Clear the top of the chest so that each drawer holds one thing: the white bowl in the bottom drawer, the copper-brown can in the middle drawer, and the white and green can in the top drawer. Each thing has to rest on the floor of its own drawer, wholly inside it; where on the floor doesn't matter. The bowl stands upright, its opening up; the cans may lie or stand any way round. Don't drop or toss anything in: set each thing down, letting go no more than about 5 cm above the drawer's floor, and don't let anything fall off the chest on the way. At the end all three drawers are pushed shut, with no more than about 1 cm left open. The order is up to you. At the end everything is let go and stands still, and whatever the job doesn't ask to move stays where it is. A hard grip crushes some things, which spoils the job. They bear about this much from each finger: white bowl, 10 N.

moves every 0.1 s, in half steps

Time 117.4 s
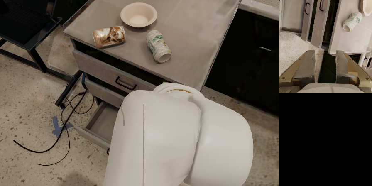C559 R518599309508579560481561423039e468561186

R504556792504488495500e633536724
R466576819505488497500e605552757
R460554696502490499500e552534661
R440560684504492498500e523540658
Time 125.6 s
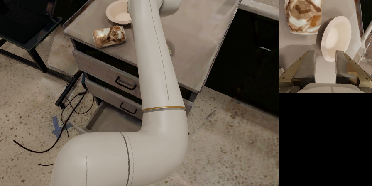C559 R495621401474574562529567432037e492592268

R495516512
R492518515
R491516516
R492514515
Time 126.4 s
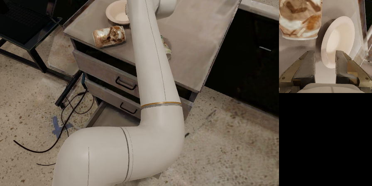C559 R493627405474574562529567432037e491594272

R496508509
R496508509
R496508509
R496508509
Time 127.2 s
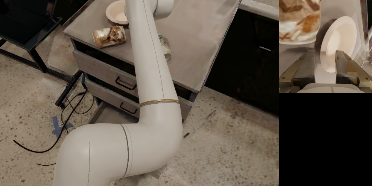C559 R492629408474574562529567432037e491596274

R496508509
R496508509
R496506509
R498504505
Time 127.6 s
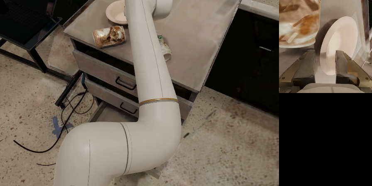C559 R491631409474574562529567432037e491596275

hold
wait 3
R499502503500500500495
R498504501500500500495
R498508501500500500495
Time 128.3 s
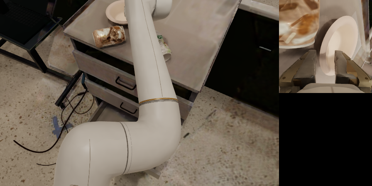C559 R491631410474574562529567432033e490597275

R498510501500500500495
R500510500500500500495
R502508499498500501495
R502504499498500501495
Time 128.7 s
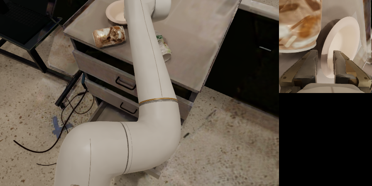C559 R491633410474574562529567432027e491597275

R502502499500500500495
R500500500500500500495
R499500498500500500495
R501500497500500500495
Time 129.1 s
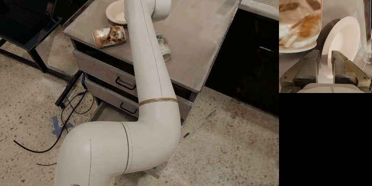C559 R491633410474574562529567432020e491597275

R502500499500500500495
R502498499500500500495
R500498500500500500495
R500500500500500500495
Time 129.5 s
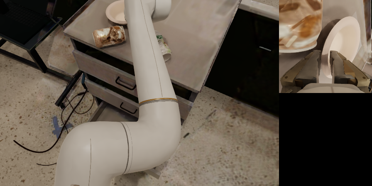C559 R491633410474574562529567432013e491597275

R500500500500500500495
R500500500500500500495
R500500500500500500495
hold
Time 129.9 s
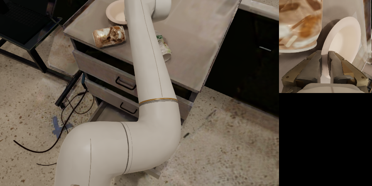C559 R491633410474574562529567432003e491597275

hold
hold
hold
R498488496
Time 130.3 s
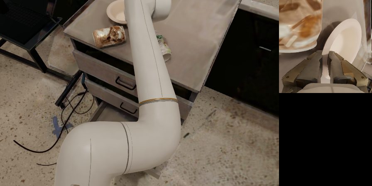C559 R491633410474574562529567432003e491597275

R495478491
R494470489
R492472489
R492472489
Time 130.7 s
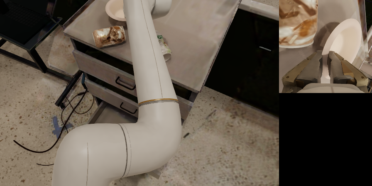C559 R491627407474574562529567432003e490595273

R490474490
R490474490
R492480493
R492478493
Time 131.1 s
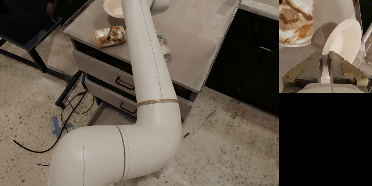C559 R490623405474574562529567432003e490592272

R491476491
R490470490
R490470490
R490470490
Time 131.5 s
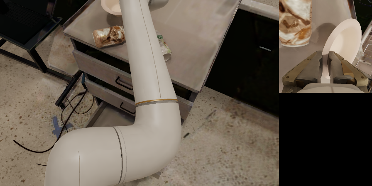C559 R488618403474574562529567432003e489590270

R491470491
R493470490
R491472491
R493480495
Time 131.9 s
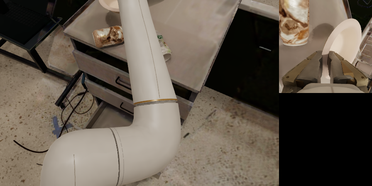C559 R487612401474574562529567432003e488588269

R495490498
R496498500
R496498500
hold
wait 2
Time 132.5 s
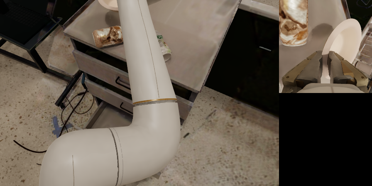C559 R487611401474574562529567432003e488588269

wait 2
R496500497e498496496
R490498490498504501500e499490489
R480492479495508503500e497482477
R470488466494510506500e496472466
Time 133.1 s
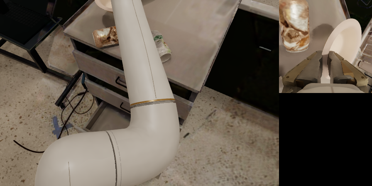C559 R483611398475576560525565429003e487585265

R462484454494512506500e495464453
R453482446494514506500e494460442
R447482435493516504500e491456432
R442484425493518504500e487454425
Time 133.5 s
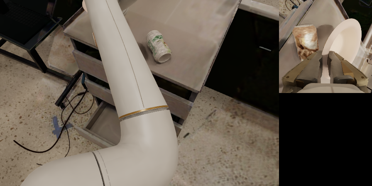C559 R472609386478578558513561422003e485577254

R440484417495520503500e485454417
R440488409496522500500e482454412
R440492405496522497500e478456408
R445496400499522494500e474460405
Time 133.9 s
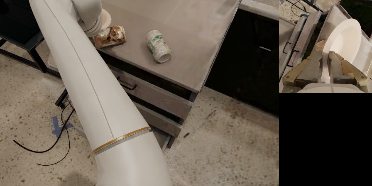C559 R459609368488581558498558419003e481568236

R451502399501522493500e473464403
R458506400502522492500e472470404
R468510406506522490500e471474407
R475514411506520490500e471480411
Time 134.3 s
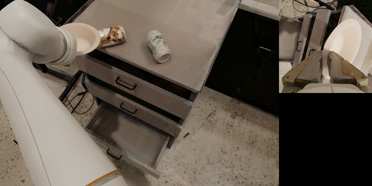C559 R451612348503580560486560421003e475562218

R484514418508520489500e472486418
R486512431510516490500e473490428
R490512439509512491500e476494438
R500512450507512492500e480496450
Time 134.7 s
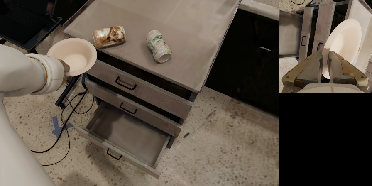C559 R448615334515576563481565426003e470560204

R504510464506510494500e485498463
R503504480504506498500e490498478
R501500493e495500491
hold
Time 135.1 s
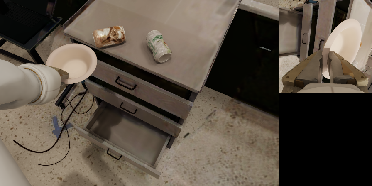C559 R448616330518574564479567429002e469560200

hold
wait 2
R505508504e501500506
R510534510498504496500e507502521
R518572517495508496500e512504544
